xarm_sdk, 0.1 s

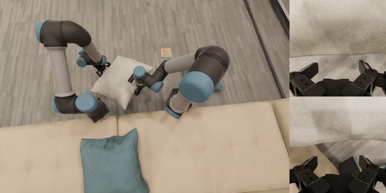R 113 -32 432, -1 -4 -100, 74 -68 2, 85. L 374 246 251, -50 -57 -65, -74 67 -2, 85. Camera -294 10 1534, 30 -5 -95, -15 -99 0
right.set_servo_cartesian([112.6, -32.1, 432.1, 178.9, 2.2, 47.3])
right.set_gripper_position(849)
left.set_servo_cartesian([374.1, 245.9, 251.1, -177.9, -49.3, -133.5])
left.set_gripper_position(849)

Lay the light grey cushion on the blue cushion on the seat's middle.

right.set_servo_cartesian([101.1, -33.3, 448.2, 177.4, 1.8, 44.6])
right.set_gripper_position(850)
left.set_servo_cartesian([372.2, 225.9, 266.8, -175.9, -49.6, -138.2])
